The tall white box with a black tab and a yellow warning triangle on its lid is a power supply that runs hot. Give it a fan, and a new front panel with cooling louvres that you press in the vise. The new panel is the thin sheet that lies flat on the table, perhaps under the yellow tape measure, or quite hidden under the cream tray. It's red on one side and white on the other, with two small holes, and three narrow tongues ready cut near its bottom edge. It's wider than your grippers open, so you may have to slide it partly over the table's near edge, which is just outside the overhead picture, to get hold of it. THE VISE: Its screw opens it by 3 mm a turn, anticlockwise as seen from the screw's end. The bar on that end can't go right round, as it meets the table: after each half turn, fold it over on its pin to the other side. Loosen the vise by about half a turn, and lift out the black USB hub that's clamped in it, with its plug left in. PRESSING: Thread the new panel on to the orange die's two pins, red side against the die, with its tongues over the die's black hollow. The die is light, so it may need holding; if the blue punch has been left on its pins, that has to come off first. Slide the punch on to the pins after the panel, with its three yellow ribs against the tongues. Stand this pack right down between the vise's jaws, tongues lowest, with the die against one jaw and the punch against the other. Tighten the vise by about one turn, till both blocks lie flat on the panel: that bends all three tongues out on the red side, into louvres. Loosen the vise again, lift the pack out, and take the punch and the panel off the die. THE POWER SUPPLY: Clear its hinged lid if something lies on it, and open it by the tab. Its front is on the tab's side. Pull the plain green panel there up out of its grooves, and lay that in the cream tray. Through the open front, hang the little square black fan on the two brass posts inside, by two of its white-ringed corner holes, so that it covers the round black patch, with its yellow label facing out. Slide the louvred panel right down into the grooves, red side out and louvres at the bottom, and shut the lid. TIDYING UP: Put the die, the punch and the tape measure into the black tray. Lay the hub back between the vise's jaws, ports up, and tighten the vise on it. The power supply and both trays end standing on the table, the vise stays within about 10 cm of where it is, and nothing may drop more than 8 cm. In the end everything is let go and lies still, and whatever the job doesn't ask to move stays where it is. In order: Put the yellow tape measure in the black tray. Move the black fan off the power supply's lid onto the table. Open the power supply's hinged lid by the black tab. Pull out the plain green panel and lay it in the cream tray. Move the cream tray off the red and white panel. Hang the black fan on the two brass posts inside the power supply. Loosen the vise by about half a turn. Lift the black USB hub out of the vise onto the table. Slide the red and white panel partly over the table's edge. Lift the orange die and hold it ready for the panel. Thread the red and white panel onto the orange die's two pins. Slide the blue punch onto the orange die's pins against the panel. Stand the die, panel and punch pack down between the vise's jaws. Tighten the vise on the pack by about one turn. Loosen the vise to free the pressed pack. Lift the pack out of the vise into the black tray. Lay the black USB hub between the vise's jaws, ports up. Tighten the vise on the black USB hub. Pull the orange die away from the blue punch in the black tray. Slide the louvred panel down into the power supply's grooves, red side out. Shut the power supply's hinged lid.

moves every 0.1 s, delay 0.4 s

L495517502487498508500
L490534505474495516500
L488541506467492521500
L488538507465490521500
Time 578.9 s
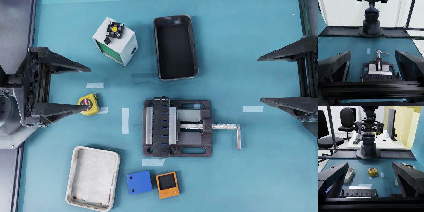C578 R544615286400497500500496600070 L463623285600507500500497400070

L489534507465487521500
L490529506465485521500
L493524505468483521500
L494521505471481522500
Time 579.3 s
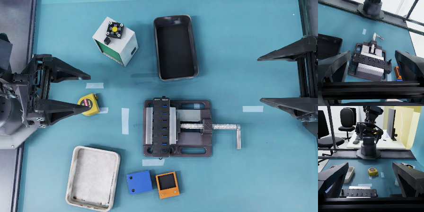C578 R544615286400498500500496600070 L460635287596527502510468406070

L494521506474480523500
L494521507476479524500
L493520507479476524500
L493520506481475525500
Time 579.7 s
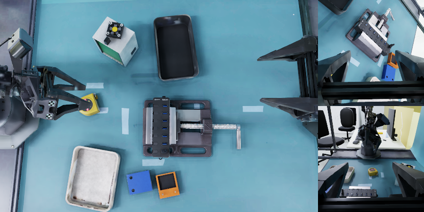C578 R544615286400498500500496600070 L455648289584554502541438434070

L493520506484475526500
L494520505485475527500
L493522505488474528500
L492523506491474529500
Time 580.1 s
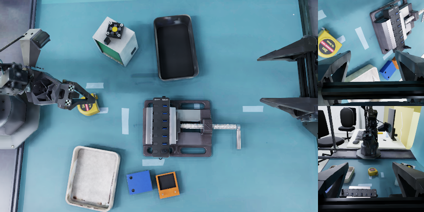C578 R544615286400498500500496600070 L451659291563578503575441472070

L491524507494475529500
L491525506496477529500
L495515505498486518500
L500504504500494507500
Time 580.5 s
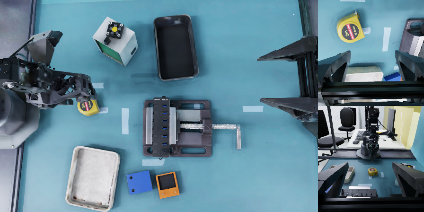C578 R544615286400498500500496600070 L446669292530595502595470510070

L502497503
L502495503
L502495503
L502495503
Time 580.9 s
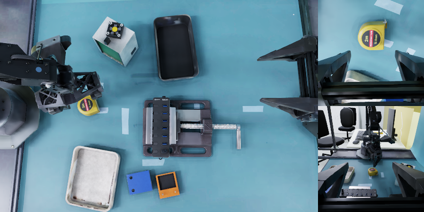C578 R544615286400498500500496600070 L442678293500600501594500533070

L502495503
L502495503
L503495503
L503496502
L502497501
L501497501
L501497501
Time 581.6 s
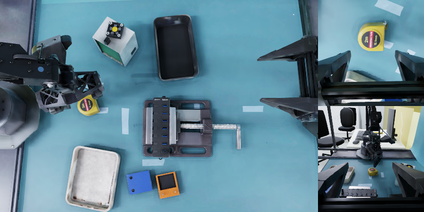C578 R544615286400498500500496600070 L442678293499600501594500534070

L501497501
L501497501
L501498501
L501498500
L500499501
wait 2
L500508500
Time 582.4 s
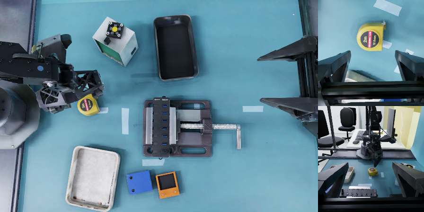C578 R544615286400498500500496600070 L443677293500600501594500535070

L499518499
L497526499
L494531498500501502500
L493522498
L493520497
L493520497
L493521497
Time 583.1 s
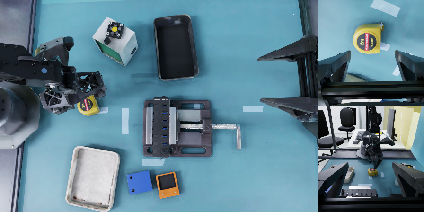C578 R544615286400498500500496600070 L444682294502600502594498535070

L493515497
L493513497
L493513497
L493514497
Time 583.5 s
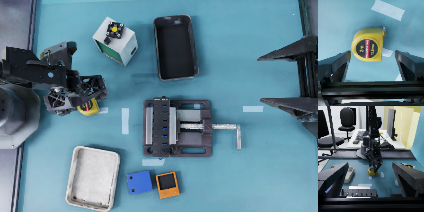C578 R544615286400498500500496600070 L443688294502600502594498535070

L493513497
L493513497
L492513497
L492510497500502502500
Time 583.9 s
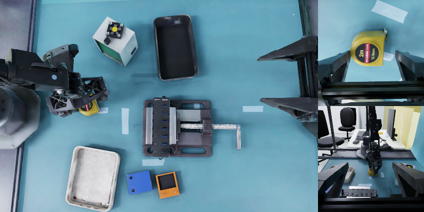C578 R544615286400498500500496600070 L443691294502600502594498535070

L493507496
L493505496
L492505497499501503463
L492505497499501503463
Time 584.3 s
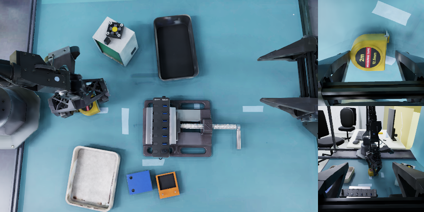C578 R544615286400498500500496600070 L443694294502600502594498535070

L493505497500501502475
L493505497500501502480
L493505497500501503480
L492505498500501503480
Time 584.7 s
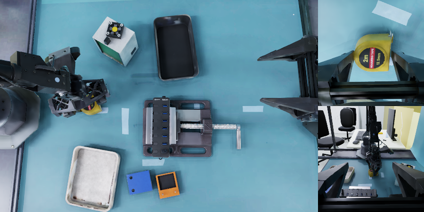C578 R544615286400498500500496600070 L443694294502600502594497535056

L493504497
L493504498
L493504498
L493504498
L493505498
L493504497
L493504498
L493504497
L493496497
L494488497
L496481498
L500477498
L523477506500502499490
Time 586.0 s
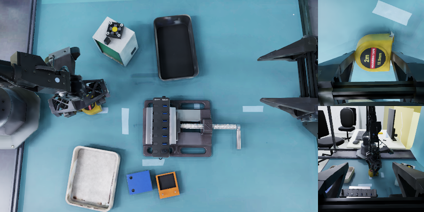C578 R544615286400498500500496600070 L443694293501600502594498534054

L545477513500503498490
L560481520500504498490
L564486524500505499490
L564489530499505499490
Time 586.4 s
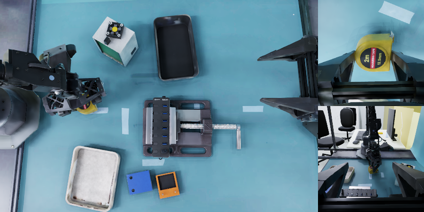C578 R544615286400498500500496600070 L442689293499600502594501534054

L562489535500506499490
L557490543500506499490
L553489548500506498490
L548489554500506498490
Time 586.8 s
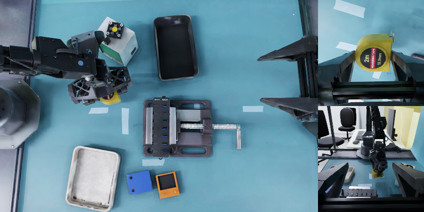C578 R544615286400498500500496600070 L462683300500600502596500528054

L545489558500506498490
L542488559500506498490
L542487559501505497490
L541487557501504497490
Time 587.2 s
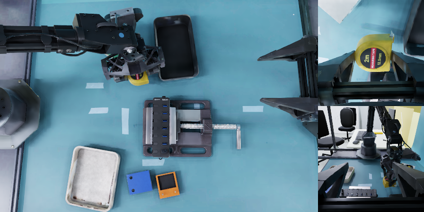C578 R544615286400498500500496600070 L481681314500600501598500520054

L539487554501504497490
L530492542501503497490
L522497532501502497490
L515495517501501497490
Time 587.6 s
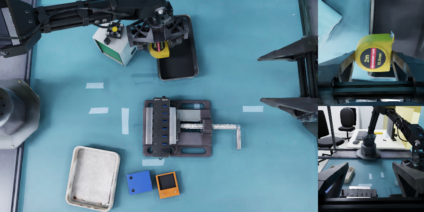C578 R544615286400498500500496600070 L496680334500600501599500513054

L509491508501501497490
L506487503501501497490
L505486502501501497490
L504487502501500497490
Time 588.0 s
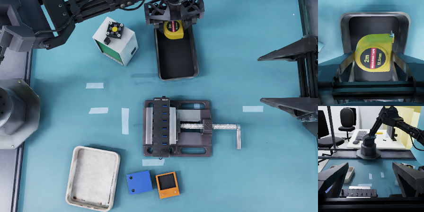C578 R544615286400498500500496600070 L505682348499600500600501510054

L504487502501500497490
L504487503502500497490
L504487502502501497490
L503487503502501497490
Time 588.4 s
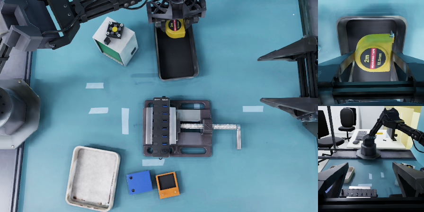C578 R544615286400498500500496600070 L506683348499600500600501510054

L503487502501500497490
L504486501501501496490
L503487502501500497490
L503486502502500497490
L503486503502500497490
L503486502502501497490
L503486502501501497490
L503486502501500497490
L504486502502500496490
L504486503502500496490
L503487502501500497490
L502487501
L502486502501500497490
L503486502502500497490
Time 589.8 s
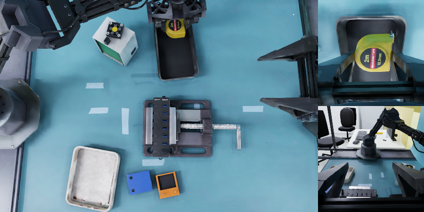C578 R544615286400498500500496600070 L506683348499600500600501509054

L503486503502500497490
L503486502501500497490
L503486502501501497490
L503486502502500497490
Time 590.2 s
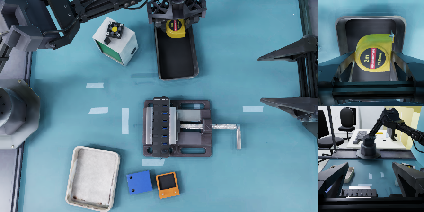C578 R544615286400498500500496600070 L506683348499600500600501509054

L503487502502500497490
L503486502502500497490
L503486502501501497490
L503486502501501497490
L501494500501500497490
L500500499502500497490
L498507499501500497490
L499505499501500497490
L501498501502500497490
L502496501502500497490
L502497501501501497490
L503497501501501497490
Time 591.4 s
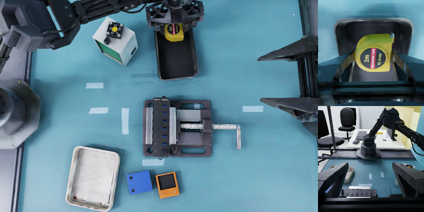C578 R544615286400498500500496600070 L505688348499600500600501509054

L502499500
L502499501
L501500500
L501501500
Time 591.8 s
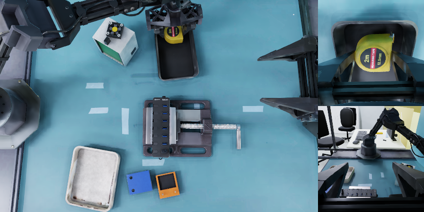C578 R544615286400498500500496600070 L505691348500600500600500509054

L502498501
L501496501
L501497500
L501496500501500498514
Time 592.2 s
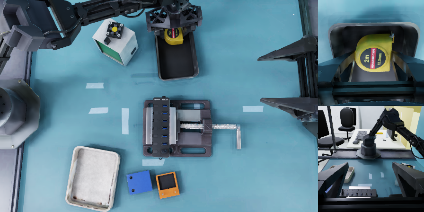C578 R544615286400498500500496600070 L505693348500600500600500509054

L501496500501500498509
L502495501501500498506
L502493501
L502492501
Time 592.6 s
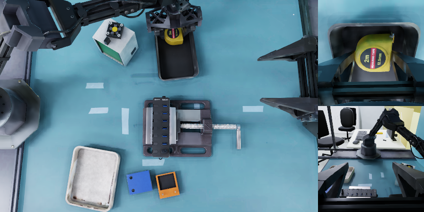C578 R544615286400498500500496600070 L505693348501600501600499510055

L502492501
L502492501
L502492501
L502492501
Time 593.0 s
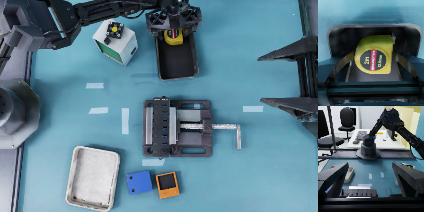C578 R544615286400498500500496600070 L505695348501600501600499510063

L502492501
L502491501
L502491500
L502491500
L502491501
L502491501
L502491501
L502492501
L502491501
L502492501
L501492500
L502491501
L501492500
L502491501
L502491501
L502491501
L502491501
L502491501
L501491501
L502491501
L502491501
L502491501
L502481500
L502471501
L503462501
L505457502501500497500
L489444499502504497500
L473432496502508497500
L451433492502513498493
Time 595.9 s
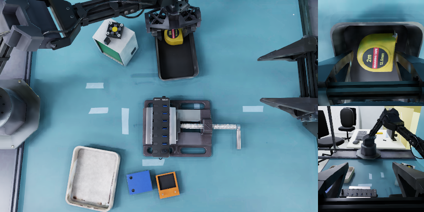C578 R544615286400498500500496600070 L504693347499600500600501509063

L437446492501516499493
L430458490501516499500
L429465490501515499500
L439475490500511500500
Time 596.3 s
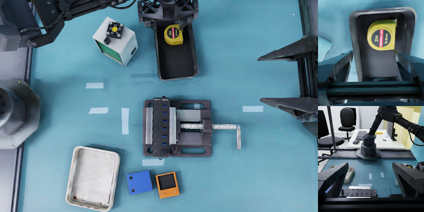C578 R544615286400498500500496600070 L499676346500600500600500502061

L450483491500508500500
L471493494500504500500
L487497498
L497501499
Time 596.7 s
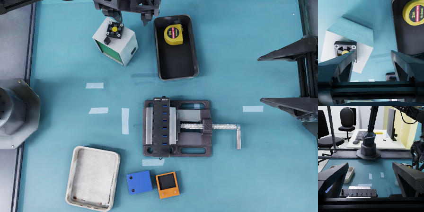C578 R544615286400498500500496600070 L476661342501600501598499482056

hold
hold
hold
L499506500
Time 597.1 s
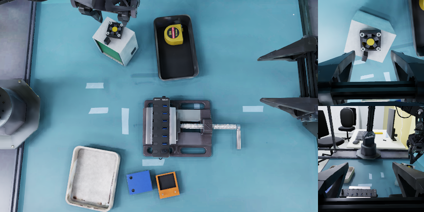C578 R544615286400498500500496600070 L467658340501600500597499477056

L498513500
L498516501
L499519501
L499519501
L499518501
L498517500
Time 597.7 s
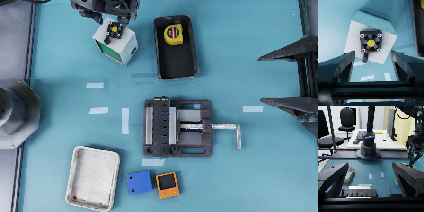C578 R544615286400498500500496600070 L466660340501600501597499477056

L498514500
L498513501
L498514500
L498515500
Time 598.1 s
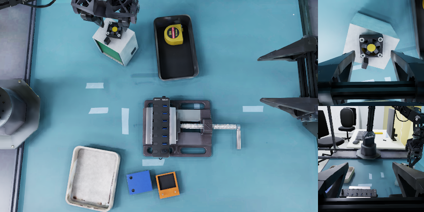C578 R544615286400498500500496600070 L466664340502600502597498477056

L498516500
L498514500
L499510500
L499508500
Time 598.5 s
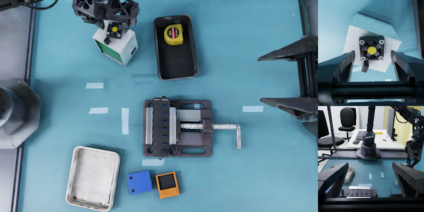C578 R544615286400498500500496600070 L466667340502600502597498477056

L498507500499499502468
L499507500499499502468
L498507500499499502480
L499507500499499502485
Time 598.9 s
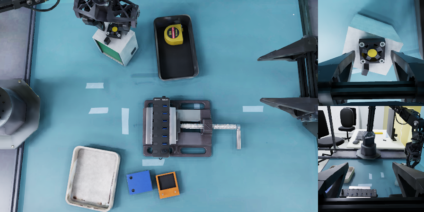C578 R544615286400498500500496600070 L466669340502600502597498477056

L499507501499499502485
L499507500499500502485
L499507500
L499507500
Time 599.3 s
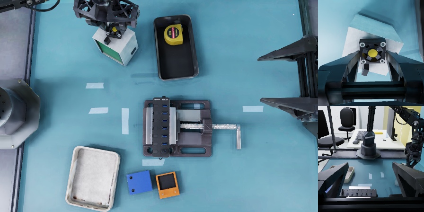C578 R544615286400498500500496600070 L466669340502600502597498477040

L499507500
L499507501
L499507500
L499507500
L499507500
L499507500
L499507500
L499497500
L498487500
L486483496
L475482493
L475486494
L471493490
L467498486
L464498487
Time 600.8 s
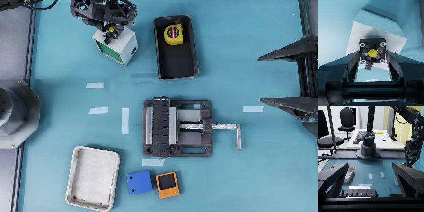C578 R544615286400498500500496600070 L463666339500600501597500477040

L463500488
L462502488
L464503488
L468513489
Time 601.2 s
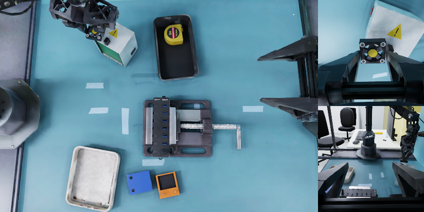C578 R544615286400498500500496600070 L452663336500600501597500477040

L471523489
L479521493
L488528496
L495536498
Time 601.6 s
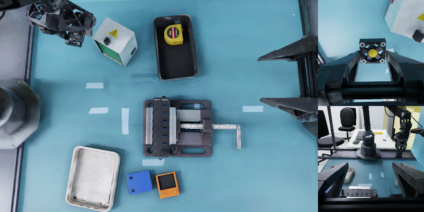C578 R544615286400498500500496600070 L439664332501600501597500477040

L498529498
L498530499
L499534499
L499531499
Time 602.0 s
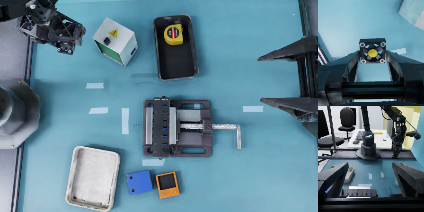C578 R544615286400498500500496600070 L432671330501600502597499477040

L498528498
L498525498
L498524497
L498518498
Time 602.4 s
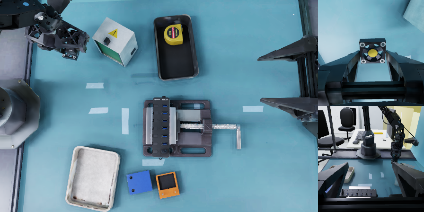C578 R544615286400498500500496600070 L432681330502600502597499477040

L498516497
L498514497
L498513497
L498513498
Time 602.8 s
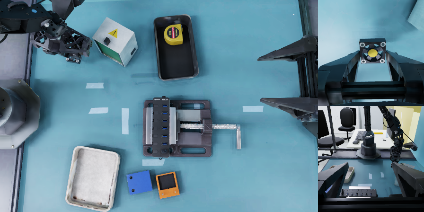C578 R544615286400498500500496600070 L432687330502600502597499477040

L497514497
L498514497
L498511497
L497508497
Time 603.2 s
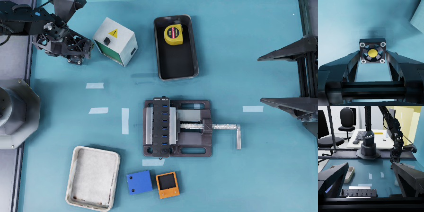C578 R544615286400498500500496600070 L432691330502600502597499477040

L497506496
L497506497498500501517
L498505497498500501517
L498504498499499501513
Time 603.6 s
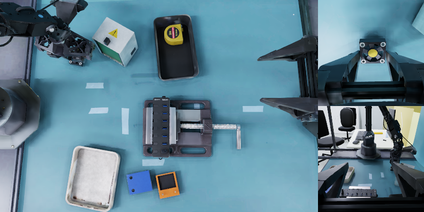C578 R544615286400498500500496600070 L432693330502600502597499477040

L498503499
L498503498
L498503498
L498503498
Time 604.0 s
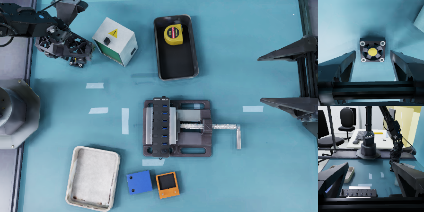C578 R544615286400498500500496600070 L432694329501600501597499477055

L499502499
L499503499
L499502499
L499502499
hold
L499502499
L499502499
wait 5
L500490500
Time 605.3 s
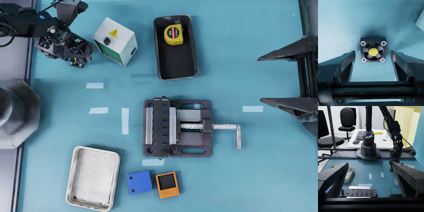C578 R544615286400498500500496600070 L432694329501600501597499478055

L500480500
L501471501
L504467503
L517459503508505495500
L530451503514509493500
L543447501522516490500
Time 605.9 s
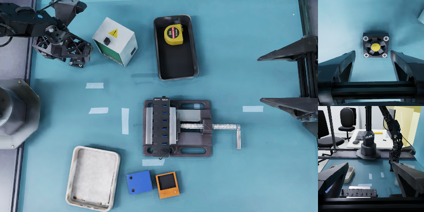C578 R544615286400498500500496600070 L430692328499600499597501478055

L549447499527520488500
L549451499528521487484
L547452500526520487485
L540458500520515490491
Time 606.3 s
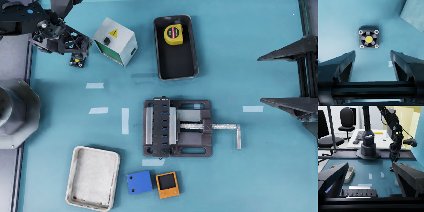C578 R544615286400498500500496600070 L436679329503600509596499473055

L534464501515511493500
L522475501509506495500
L513484501505503497500
L508489501503502498500
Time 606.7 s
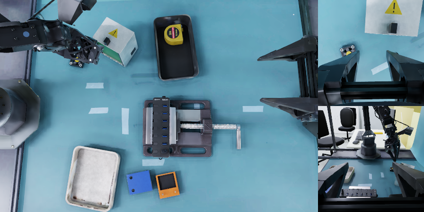C578 R544615286400498500500496600070 L451665328520592535587499452041

L507490501502502498500
L507491501501501498500
L507491501501501497500
L507491501501501498500
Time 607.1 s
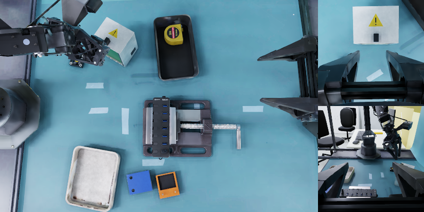C578 R544615286400498500500496600070 L456659328525587541584501446041

L506492500501502498500
L506492501502502498500
L506492501502502498500
L506492501
